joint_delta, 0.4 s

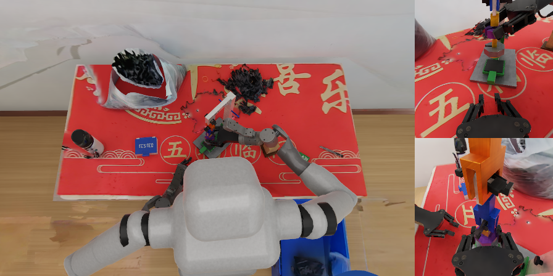R joints 13 42 -41 -104 25 15 36, 364 18 136, 23 89 -39, 97 -25 2, 40. L joints 29 50 42 -116 -20 -11 20, 280 97 45, 81 -49 -33, -52 -86 0, 22. Camera 0 44 1200, 32 -1 -95, -5 -100 0

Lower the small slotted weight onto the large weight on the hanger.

R497491490526489477501460 L500500500500500500500501
